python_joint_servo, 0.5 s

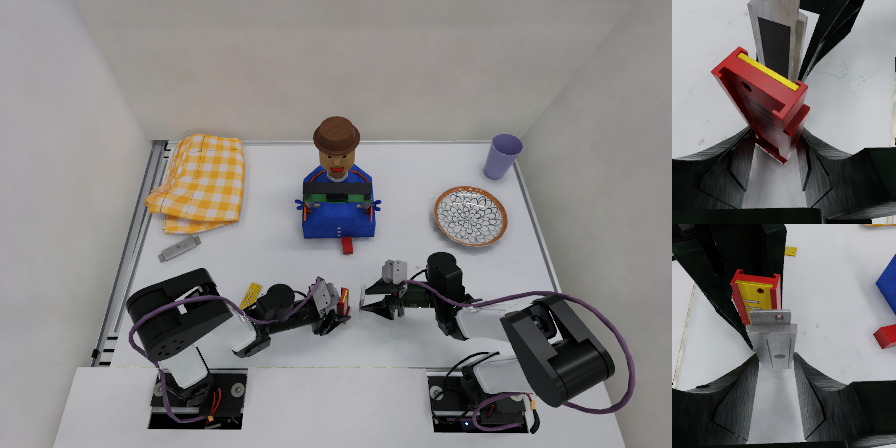R joints 25 79 13 44 -58 -20, 188 -66 76, 9 98 -20, 100 -9 0, 34. L joints -54 98 14 69 15 4, 179 -15 42, 33 -91 -27, -94 -34 0, 41. Camera -139 -17 935, 53 2 -85, 1 -100 -2
right.servo_j([0.436, 1.372, 0.220, 0.764, -1.009, -0.351])
right.gripper.move(0.034)
left.servo_j([-0.949, 1.715, 0.249, 1.199, 0.264, 0.074])
left.gripper.move(0.041)

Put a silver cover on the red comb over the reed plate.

right.servo_j([0.436, 1.362, 0.213, 0.760, -1.037, -0.357])
right.gripper.move(0.000)
left.servo_j([-1.129, 1.699, 0.244, 1.214, -0.150, -0.036])
left.gripper.move(0.000)
